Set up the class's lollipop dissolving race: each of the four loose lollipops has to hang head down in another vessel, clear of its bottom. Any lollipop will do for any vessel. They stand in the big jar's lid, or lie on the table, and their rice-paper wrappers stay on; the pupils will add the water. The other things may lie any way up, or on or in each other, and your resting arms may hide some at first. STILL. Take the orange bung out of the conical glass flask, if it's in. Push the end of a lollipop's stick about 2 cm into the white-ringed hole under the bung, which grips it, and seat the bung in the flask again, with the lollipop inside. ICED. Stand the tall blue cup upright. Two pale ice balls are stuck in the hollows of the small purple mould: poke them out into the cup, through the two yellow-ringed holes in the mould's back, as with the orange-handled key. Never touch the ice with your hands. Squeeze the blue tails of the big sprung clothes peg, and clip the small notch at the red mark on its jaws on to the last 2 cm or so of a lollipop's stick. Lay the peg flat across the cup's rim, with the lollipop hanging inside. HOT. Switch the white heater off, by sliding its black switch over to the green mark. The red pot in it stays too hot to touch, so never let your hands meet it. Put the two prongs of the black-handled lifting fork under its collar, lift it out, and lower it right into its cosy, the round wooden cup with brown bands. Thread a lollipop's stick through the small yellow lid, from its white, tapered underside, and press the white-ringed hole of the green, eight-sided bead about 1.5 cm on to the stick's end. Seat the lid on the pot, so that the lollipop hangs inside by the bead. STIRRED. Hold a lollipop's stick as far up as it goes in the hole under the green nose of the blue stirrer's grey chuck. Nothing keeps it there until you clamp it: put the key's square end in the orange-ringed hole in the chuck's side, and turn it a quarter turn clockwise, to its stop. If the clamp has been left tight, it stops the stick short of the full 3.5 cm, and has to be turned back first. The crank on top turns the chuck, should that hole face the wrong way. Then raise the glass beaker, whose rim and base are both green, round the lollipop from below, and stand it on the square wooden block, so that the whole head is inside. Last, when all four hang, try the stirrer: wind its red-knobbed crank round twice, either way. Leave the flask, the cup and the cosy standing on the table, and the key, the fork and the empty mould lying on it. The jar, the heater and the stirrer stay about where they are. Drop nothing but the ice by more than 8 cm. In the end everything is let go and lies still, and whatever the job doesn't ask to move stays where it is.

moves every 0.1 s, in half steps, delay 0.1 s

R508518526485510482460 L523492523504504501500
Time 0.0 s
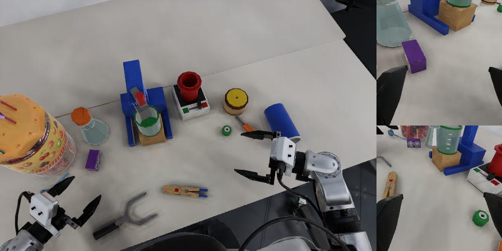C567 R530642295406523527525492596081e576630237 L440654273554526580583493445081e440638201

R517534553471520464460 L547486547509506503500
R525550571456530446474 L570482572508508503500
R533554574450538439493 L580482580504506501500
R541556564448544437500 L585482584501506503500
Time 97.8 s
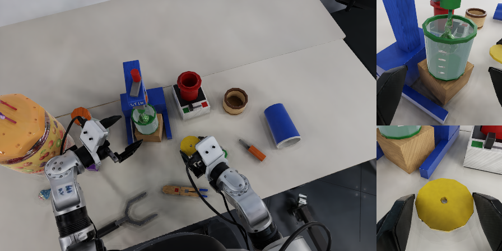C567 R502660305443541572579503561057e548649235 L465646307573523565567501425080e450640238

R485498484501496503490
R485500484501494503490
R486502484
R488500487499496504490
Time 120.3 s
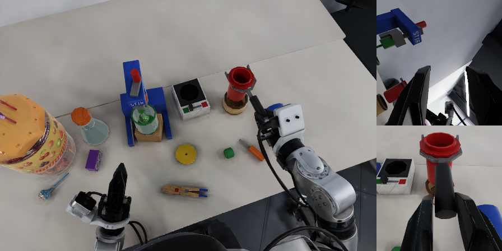C567 R544633316469536588594500534019e572636243 L467625277517441579512422439033e472650201

R503506499
hold
hold
hold
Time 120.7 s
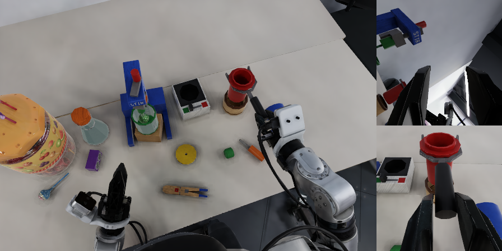C567 R544634316469536588594500533019e572636242 L467625277517441579512422439033e472650201

hold
R501508498
R503516497
R503512497
hold
R497506501
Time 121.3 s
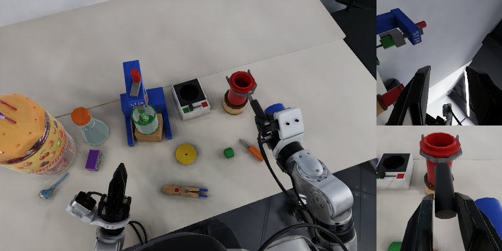C567 R544636316469537588594501533019e571636240 L467625277517441579512422439033e472650201

R498518499
R500530500
R499536502
R499540502
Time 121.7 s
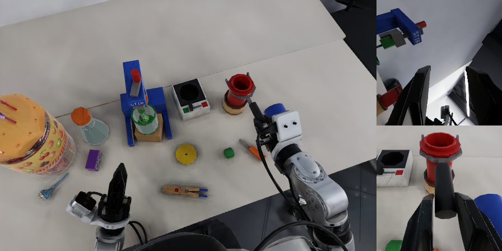C567 R544640316469537588594501533019e571637238 L467625277517441579512422439033e472650201

R497542501
R497536501
R497528503
R498528499
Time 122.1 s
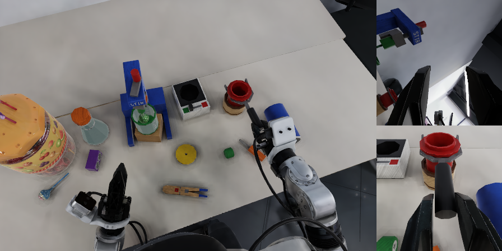C567 R545647316469537588595501533019e569638234 L467625277517441579512422439033e472650201

R500534494
R509526469
R513510452
R509496463
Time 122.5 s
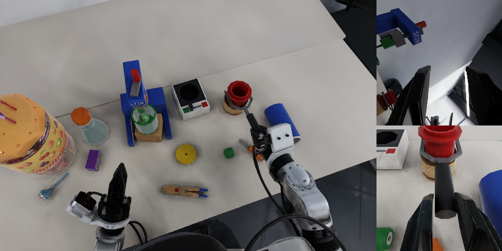C567 R546653313470538587595501532019e568638229 L467625277517441579512422439033e472650201

R507488469506498500490
R507490469
R511494464e505476457
R505490474e506478472
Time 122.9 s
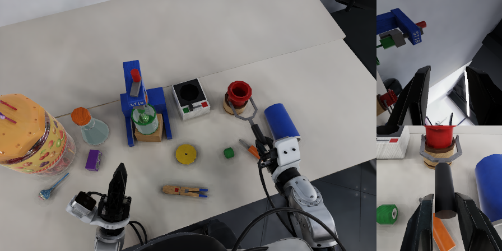C567 R548653306470537588595501532019e567636221 L467625277517441579512422439033e472650201

R501492479
R498494482
R499496480
R500496481
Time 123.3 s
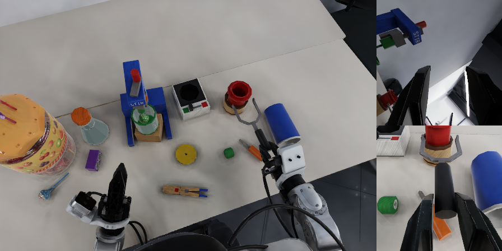C567 R550652303470536588595500532019e568633217 L467625277517441579512422439033e472650201

R502496482
R504496482
R503496486
R499496491
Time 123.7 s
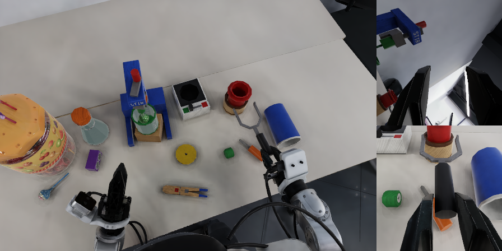C567 R550652300469536588595501533019e567631214 L467625277517441579512422439033e472650201

R498498495
R498498495
R499500496
R498500495
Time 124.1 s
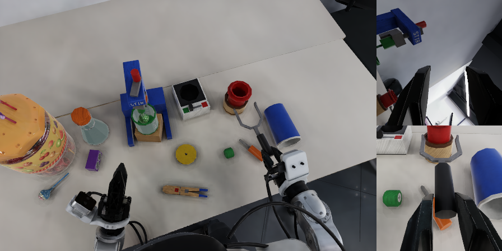C567 R551652299469535588594500533019e567631213 L467625277517441579512422439033e472650201

hold
hold
hold
hold
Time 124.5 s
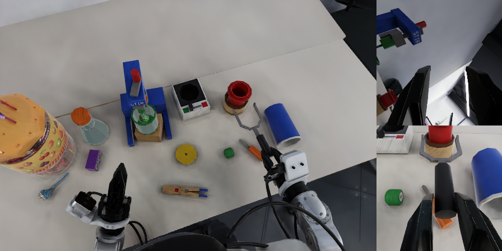C567 R550652299469535588594500533019e567631213 L467625277517441579512422439033e471650201

hold
R539488499503510499490 L474520497500502530509
R578476496507518498490 L450542492499502561509
R616470510508530501490 L422562491493504583505
R632470524510538502490 L410568491488504585500
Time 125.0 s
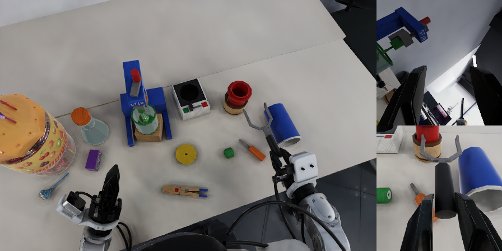C567 R558650298475535590596499527019e567630212 L462629276532447578528426439042e462649201

R638496535506542502490 L401568492486506586500
R640524536501544503490 L397568490484506586500
R635550532495544502490 L391564488483506588500
R630560528494542500490 L390560486483506588500
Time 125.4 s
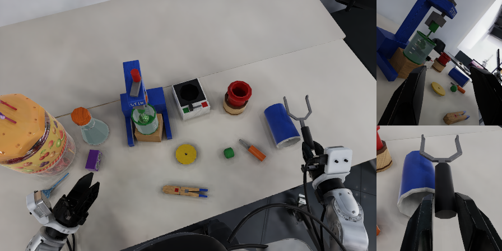C567 R579651304496532595600501504019e568632217 L447640274558478578558444441042e443641203

R610560521492536497490 L389556483483506589500
R593554514492530497490 L390556481483508589500
R557546506495518496490 L387554478481508589500
R533542503497510497490 L385552477481508589500
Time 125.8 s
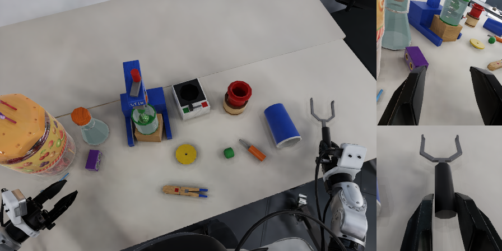C567 R597662308515536592599502483019e569636225 L428651271564524573577478440042e432631209

R513532500 L388548474479508586500
R504526501 L391546473480508584500
R504512501 L407536475483508570500
R503504503 L421530478485506558500
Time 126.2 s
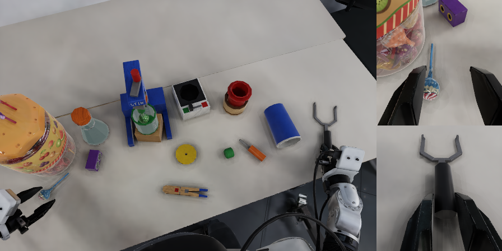C567 R598667307517537591598501481019e568638227 L414658268551556565576505436042e428626215

R502502501500498500526 L448514485491502535500
R501502503500500500526 L469502491498498518500
R501500503501500498522 L482492496502496507500
R501496503 L485486501504496506500
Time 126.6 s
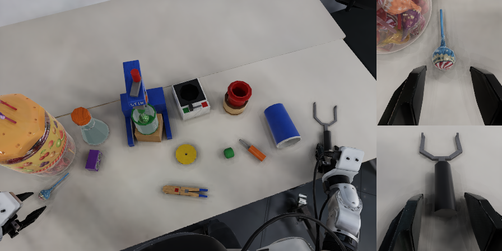C567 R598667307517537592598501482042e568638227 L408662266542569559572514432042e427623218

L484484503505496504500
L484484503505496504500
L489488502
R497484480 L494492500
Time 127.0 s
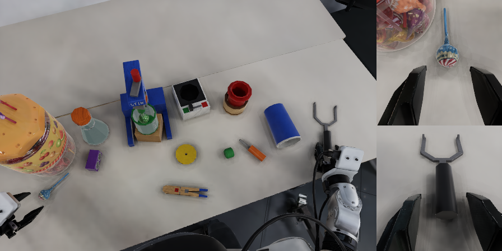C567 R598667308517536592598500482044e568638227 L407661266540569560572516433042e427623217

R492466459 L497496501
R467452445494484498533
R444446450492468497533 Le496488499
R406456466487450495520 Le496488499
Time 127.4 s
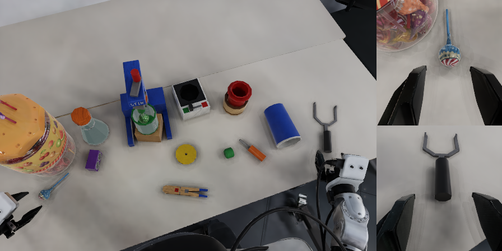C567 R596663300514539591599497486065e568634219 L406660266539569561573517433042e427623217

R379466482487442495500
R363478491485438495500 L503502503
R359488491482440496500
R360492492483442494500
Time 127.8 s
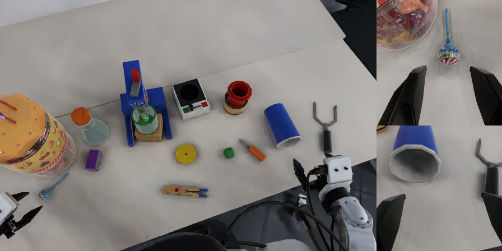C567 R577657296485547587598493520076e571626214 L406660266540569561573517433042e427622217

R360498492483442494500
R363504495485444495500
R366508500486444493500
R368510505486444493500
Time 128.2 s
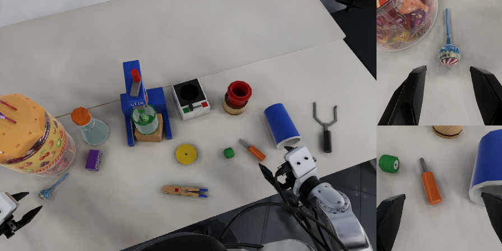C567 R552655297458554572584493554076e576623220 L406661266540569561573517433042e427621217

R370514506484444492500
R374520501482446491500
R374524497480446491500
R383530489476450489500
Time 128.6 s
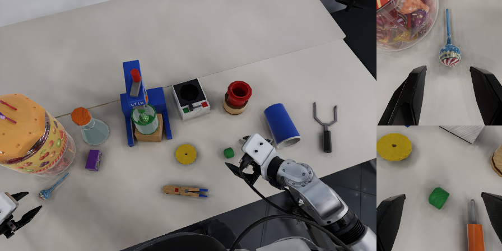C567 R528655300438560551558491581076e579625239 L406660266540569561573517433042e427621217

R394536487475454487500
R417538483477464487500
R433534484481470489500
R466524488486484493500
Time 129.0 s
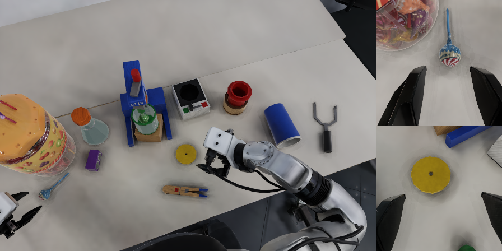C567 R509658300431567527534497594076e573626259 L406660266539569561573517433042e427621217

R487514495493494495500
R500506500
R498498506
R498496506
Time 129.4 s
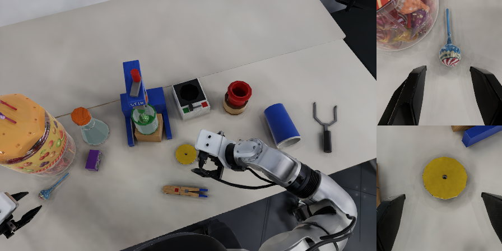C567 R506661298432570520529501596076e570627263 L406660266539569561573517433042e427621217

R496496505
R498496506
R498496506
R499496504
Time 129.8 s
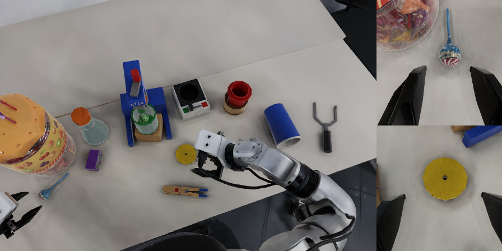C567 R506661298432570520529501596076e570627263 L406660266539569561573517433042e427621217

R499498504
hold
hold
hold
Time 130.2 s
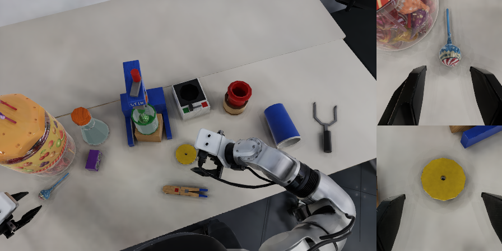C567 R506661299432570520529501596076e570627263 L406660266539569561573517433042e427621217

hold
R488510504 L510516512500498500500
R476524508 L520532526500496500500
R467536509 L525538530498496499500
R469542508 L523538523498496499500
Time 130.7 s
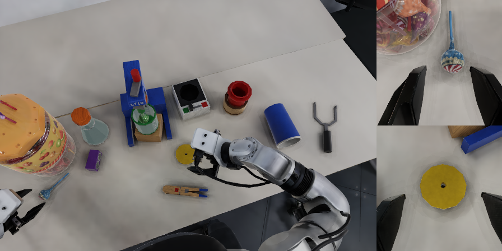C567 R502662300431569521529501596076e568629264 L408663269538568562574518435042e427623217

R476536506 L513524511
R482530504 L509514505
R491518501 L504506501
R496510499 L504506499
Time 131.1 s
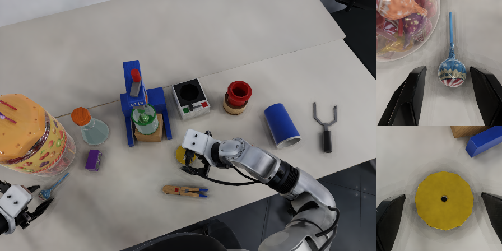C567 R498668301431570520529501596076e564632266 L409666271537569563575518436042e428624217

R499504497 L504506499498500499472
L504506499498500499472
L504504499498500499484
L503504499498500499489
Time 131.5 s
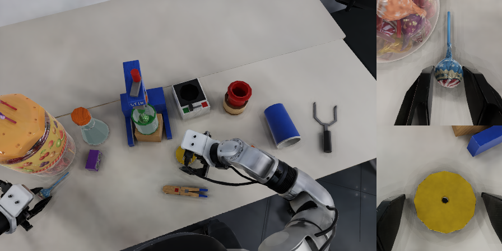C567 R498668301432570520529501596076e563632266 L410666271537569563575518436026e428625217

L501504498498500499489
L501504498498500499489
R500500500500498500467
R500500500500498500467
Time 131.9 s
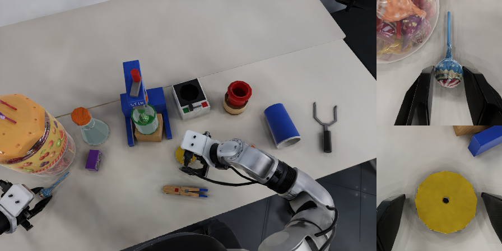C567 R498668301432570520529501596070e563632266 L410666271537569563575518436026e428625217

R500500500500498500479
R502500501500500500486
R502500501500500500486
R502500501500500500486
L501476498
L503448499501502498490
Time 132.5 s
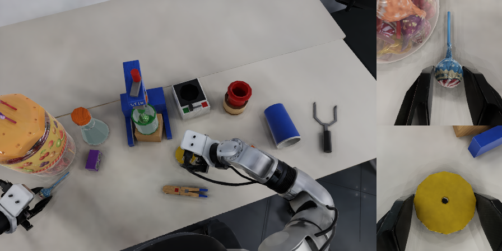C567 R498668301431570520528500596058e563632266 L410666271537569562575517436026e428624217

R502472501 L528420504521508482490
R502444501 L551398517546514468490
R489408494500488506490 L583400524561518454490
R478390486498476512490 L599402532569522451490
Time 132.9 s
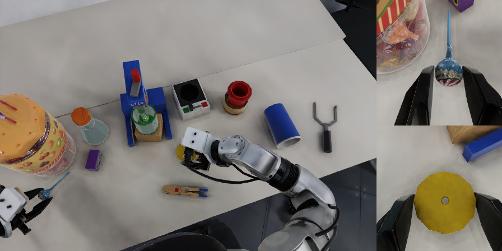C567 R498663302431570520528499596058e563630268 L416658270548558566575513435026e428624212

R470380478496466516490 L610410531570522447490
R462378471496464518490 L609412529570520449490
R459378466496464518490 L609416522566518452490
R460380464496464518490 L610418519564518453490
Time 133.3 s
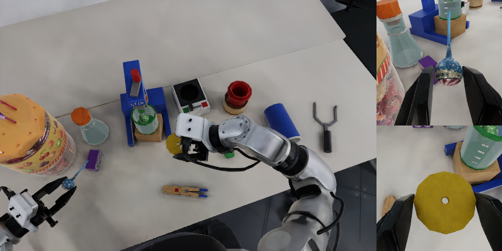C567 R492641299423563507509500600058e561622275 L434648275568512573572513431026e434633210

R462382463496464518490 L610420514561518454490e545548512
R461384460496466518490 L609422510559516453490e552546521
R458388453496466518490 L604428506554514456490
R453392447495466519490 L599430504552514457490
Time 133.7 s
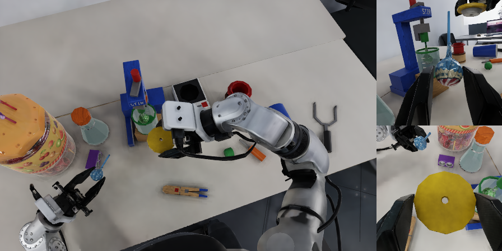C567 R484619293417554490487498599058e555612283 L454639278571468563569515429026e443642212

R454408449494470517490 L578440501542512466490
R459422455495474513490 L564452500533510474490
R467468469495482507490 L537468497520506486490
R471508481497490503490 L518480496513502494490
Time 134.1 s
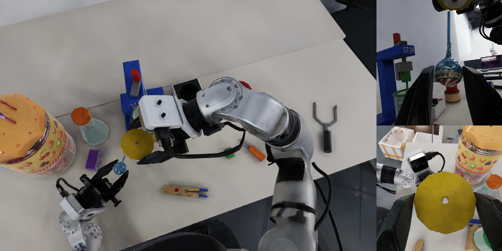C567 R476603285415546474469496595058e547606287 L467632280565442550569516429026e452648217

R482520491 L506486494507502498490
R491508497 L504488495507500498490
R496500501 L506488496
R497498501 L503490497
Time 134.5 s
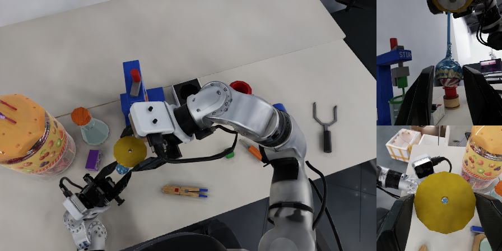C567 R474605282416545470466497594058e544607287 L468631279564440548568517429026e453648217

L503492497
R497498501 L501494498
L503496499
hold
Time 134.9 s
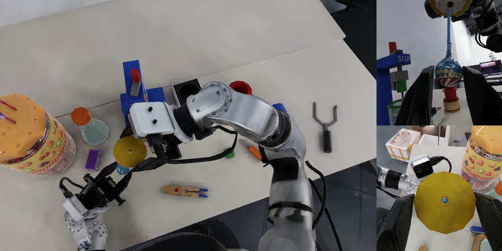C567 R474605282416545470465497594058e544607287 L469630279564439546568518429026e453648217

hold
hold
hold
R498506499499500502490
R496512499
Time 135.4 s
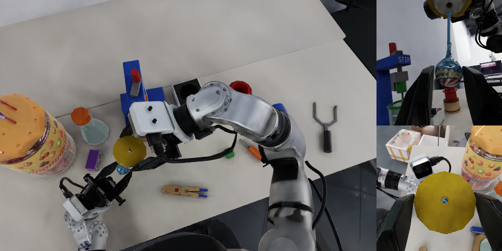C567 R473605283415545470466497594058e544607287 L469630279564439546569518429026e453649217

R496514499499500504490
R498508499
R500504500
R500504500
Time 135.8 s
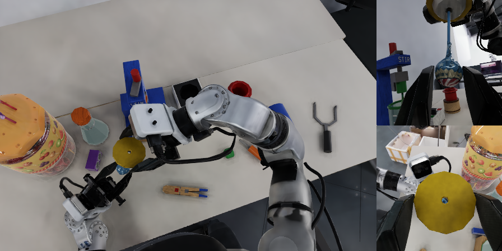C567 R473607283415543470466498594058e544609287 L469630279564439546569518429026e453649217

R500508500
R499510497
R497512497
R497512497
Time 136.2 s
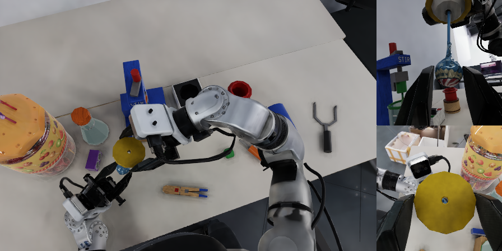C567 R473608283415543470466497594058e544610287 L469630279564439546569518429026e453649217

R498512499
R501508498
R501504498
hold
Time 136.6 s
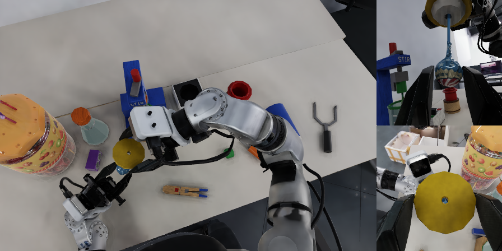C567 R472609283415543470466497594058e544611286 L469630279564439546569518429026e453649217

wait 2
R497512497
R492520497
R494516500
R494514500
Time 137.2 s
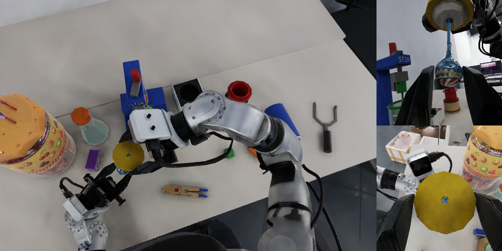C567 R472611282415543470466498594058e544613286 L469630279564439546569518429026e453649217

R494514500502502501490
R494516500
R494516498
R494516500
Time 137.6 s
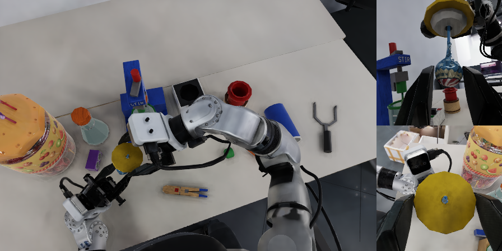C567 R471614282414543471467498594058e544614286 L469630279564439546569518429026e453649217

R494516498502500501490
R496512501
R498506499
hold
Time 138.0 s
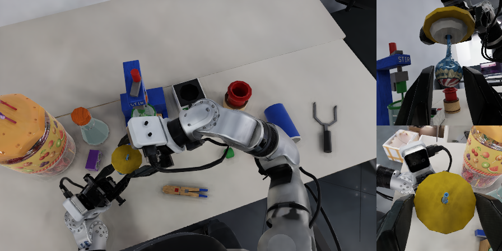C567 R470616282414543471467497594058e544616285 L469630279564439546569518430026e453649217

hold
hold
R500500500503500499520 L511500500492498497490
R500500500502500501520 L520502499486496493490
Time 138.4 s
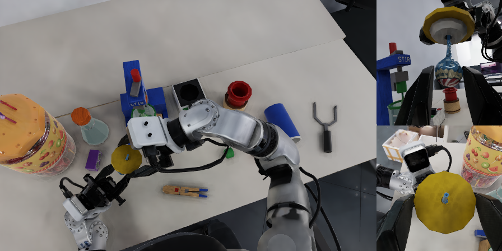C567 R470616282414543471467497594060e544616285 L469630279563439547569517430026e454649217

R500500500500500500515 L529502496484496490490
L531500496488496491490
L522498497493498495490
L511498500
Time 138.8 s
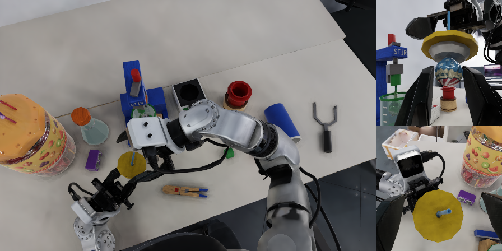C567 R470617282414543472467496594076e544616285 L473630278559440554572507431026e456649212

R524488509 L504498499
R548476515
R574476525504500489471
R585482522507498479471
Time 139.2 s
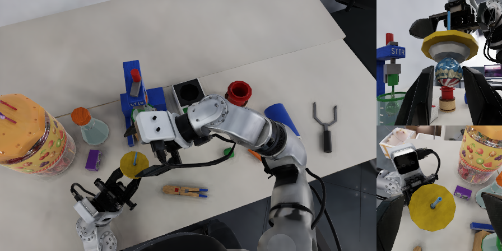C567 R475615285414544474469496595071e548614285 L474630278558440555572507431026e456649211

R594524528513500458482
R597562531516502444500
R597594533517504436500
R595604532516504438500
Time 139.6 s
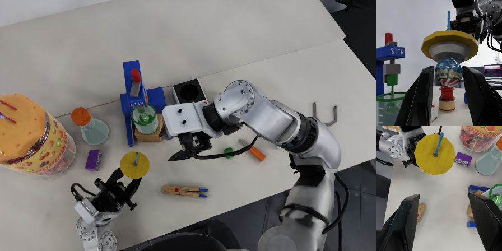C567 R491619290428566478468496595048e558605282 L474630278559440555572507431026e456649211

R593606532517504440500
R593608532517504440500
R595606530517502440500
R597606531517502440500
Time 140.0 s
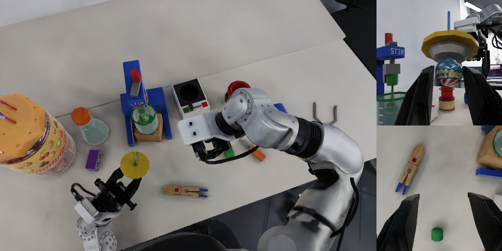C567 R506637295455589487468498595048e563603279 L474630278559440555572507431026e456649211

R600600530517502442500
R596594528515502446500
R583576524514502456500
R568562523511502464500
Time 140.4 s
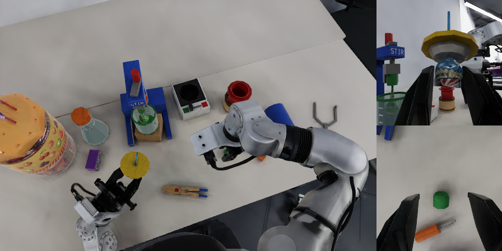C567 R521654299486599496468500595048e564604279 L474630278559440555572507431026e456649211

R541536515508502477500
R523518508504502489500
R510506502
R506502502
